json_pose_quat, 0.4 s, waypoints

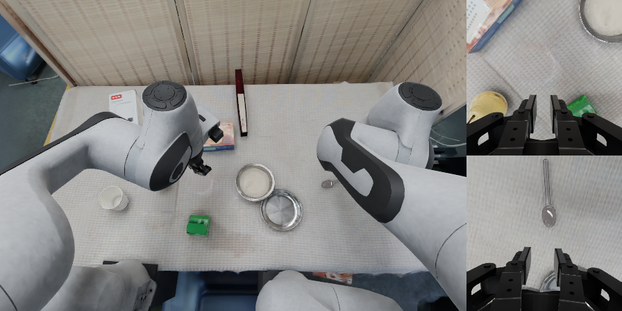R 356 -366 188, 1 1 -100, -97 -25 -1, 25. L 319 50 210, 1 2 -100, -62 -78 -2, 15. Camera 77 -85 859, 40 4 -92, 6 -100 -2
{"right": {"position": [0.356, -0.366, 0.188], "rotation": [0.008, -0.791, 0.611, -0.002], "gripper": 0.025}, "left": {"position": [0.319, 0.050, 0.210], "rotation": [0.011, -0.944, 0.330, -0.003], "gripper": 0.015}}

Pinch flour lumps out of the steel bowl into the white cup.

{"right": {"position": [0.366, -0.419, 0.089], "rotation": [0.000, -0.826, 0.564, 0.000]}, "left": {"position": [0.319, -0.062, 0.143], "rotation": [0.000, -0.999, 0.053, 0.002]}}
